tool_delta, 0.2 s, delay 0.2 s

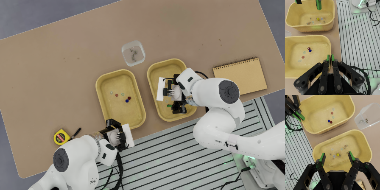R 103 1155 155, -42 90 10, 4 -9 100, 81. L -72 1188 16, 52 81 27, 30 12 -95, 5. Camera 1251, 0 99 13, 100 0 0

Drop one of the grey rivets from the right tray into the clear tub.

R448432471517525466501 L500500500500500500495
